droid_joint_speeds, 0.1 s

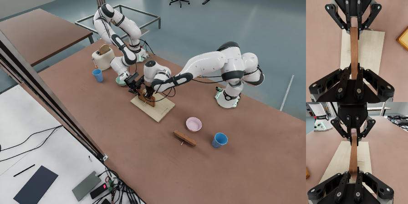R joints -30 48 65 -135 23 176 -94, 433 -100 91, -2 72 -69, 100 2 0, 23. L joints -10 42 -49 -98 34 124 19, 430 12 124, -2 -6 -100, -100 -1 2, 23. Camera 1017 493 1056, -48 -37 -80, -60 80 -1

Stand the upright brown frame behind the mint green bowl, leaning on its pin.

[0.00, 0.00, 0.00, 0.00, -0.01, 0.00, 0.00, 1.00, 0.02, -0.04, -0.03, 0.00, -0.03, -0.03, 0.01, 0.29]
